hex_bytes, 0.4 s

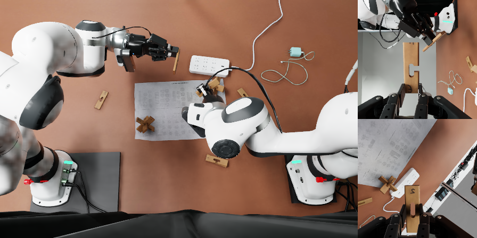R 116 847 412, -3 62 78, -63 -62 47, 27. L -5 794 534, 98 2 -18, -2 100 0, 27. Camera 1102, 1 94 33, 100 -1 0

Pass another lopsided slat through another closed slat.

87593973E6F56C74C6FFF7FE7FA8038097F2805FFE
